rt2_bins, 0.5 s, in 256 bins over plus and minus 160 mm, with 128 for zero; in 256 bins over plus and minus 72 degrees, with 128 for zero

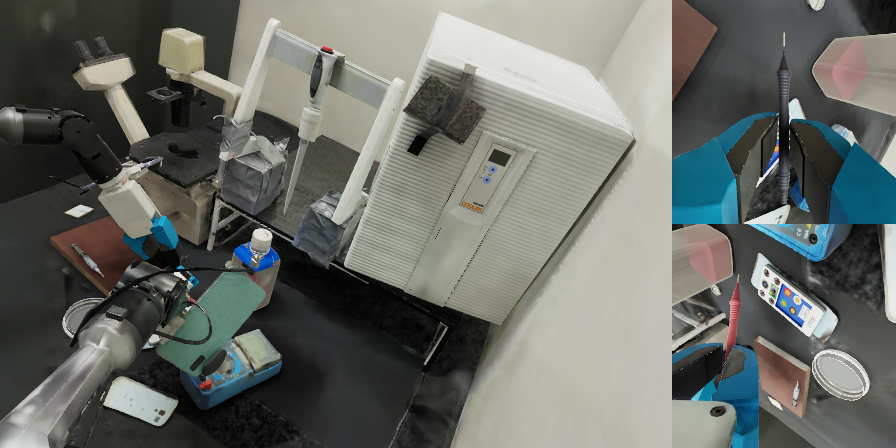R 302 -139 160, 63 31 -71, -77 21 -60, 7. L 403 -56 95, 26 -50 -83, 36 -74 56, 9. Camera -220 -494 806, 81 19 -56, 39 -88 28

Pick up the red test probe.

0 126 129 111 70 134 171 255 149 145 81 181 112 75 255
